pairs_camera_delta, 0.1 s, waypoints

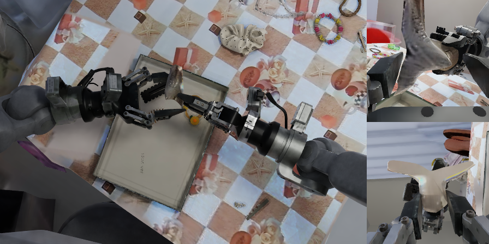R -1 -46 971, -91 -42 7, 1 14 99, 31. L -7 -55 975, 99 -12 -5, 9 91 -41, 71. Camera 1107, 0 -19 -98

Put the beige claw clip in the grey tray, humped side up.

R: position x=+0 y=+0 z=+0 grip=-13 | L: position x=+0 y=+0 z=+0 rotation rx=-0.1 ry=+0.3 rz=+0.0 grip=-28
